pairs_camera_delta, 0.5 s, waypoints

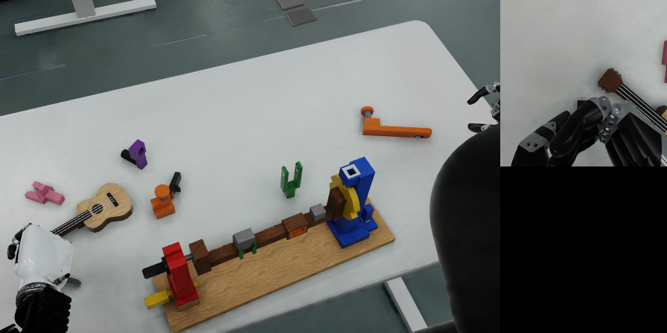R 355 -84 862, -98 -11 16, 16 -90 40, 38, tips -46 120 180, -51 179 197, -52 124 145, -72 130 134, -91 136 124. L -343 170 885, -28 40 87, 23 -85 47, 34, tips 51 109 186, 55 180 196, 55 125 144, 76 130 135, 96 133 126. Camera 858, 0 -58 -82

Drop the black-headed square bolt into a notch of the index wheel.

R: grip=+5 thumb thumb_x=+0 thumb_y=+1 thumb_z=+0 index index_x=+0 index_y=+0 index_z=+0 | L: position x=-5 y=+12 z=+23 grip=+6 thumb thumb_x=+0 thumb_y=+0 thumb_z=+0 index index_x=+0 index_y=+0 index_z=+0
